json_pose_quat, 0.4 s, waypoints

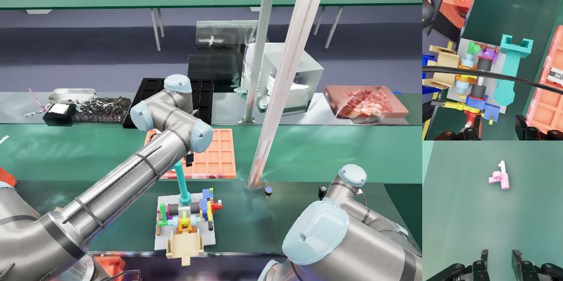R 406 -448 67, 10 -9 -99, -97 -24 -8, 34. L 457 128 308, -11 -3 -99, 92 37 -11, 48. Camera -59 10 974, 68 4 -73, 5 -100 0
{"right": {"position": [0.406, -0.448, 0.067], "rotation": [0.003, 0.783, -0.618, 0.069], "gripper": 0.034}, "left": {"position": [0.457, 0.128, 0.308], "rotation": [0.038, -0.559, -0.827, 0.042], "gripper": 0.048}}

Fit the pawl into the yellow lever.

{"right": {"position": [0.414, -0.540, 0.045], "rotation": [0.075, 0.815, -0.563, 0.114]}, "left": {"position": [0.449, 0.143, 0.341], "rotation": [-0.008, -0.661, -0.750, 0.000], "gripper": 0.047}}
